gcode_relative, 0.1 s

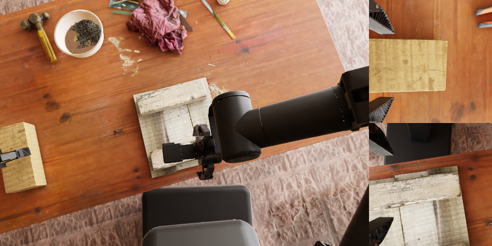R 266 -2 88, -3 21 -98, 99 11 0, 107. L 255 587 63, 20 7 -98, 29 -96 0, 108. Camera 207 0 945, 17 4 -98, 1 -100 -4

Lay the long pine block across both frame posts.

T1 G91 G1 X-0.3 Y-13.7 Z3.2 A0.1 B0.0 C-3.1 S108.0
T2 G91 G1 X0.0 Y0.7 Z-5.4
